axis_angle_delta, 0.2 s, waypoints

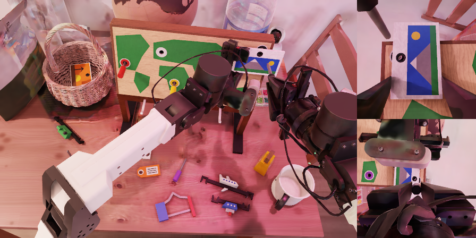R 376 -201 373, 92 29 -25, 26 1 96, 14. L 478 -164 320, 76 -60 -24, -26 5 -96, 67. Camera 0 4 849, 52 -3 -85, -1 -100 3

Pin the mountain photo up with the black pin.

right position: 0.8 0.0 -0.1; rotation: -0.38 -0.72 0.58 0.3; gripper: 0.0
left position: 0.1 -0.2 0.5; rotation: -0.96 -0.29 -0.03 1.5; gripper: 2.7
